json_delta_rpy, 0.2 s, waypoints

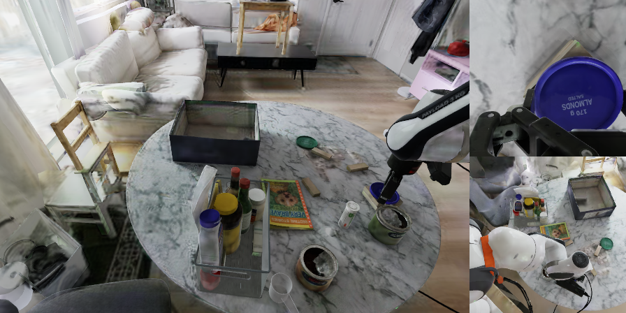R 476 -274 31, 0 0 -100, -23 97 0, 89. Camera 369 454 597, 59 -51 -63, -63 -78 5

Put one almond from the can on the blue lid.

{"arm": {"position": {"x": -0.1, "y": 0.3, "z": 28.9}, "rotation": {"roll": 0.1, "pitch": -0.1, "yaw": -0.1}}}
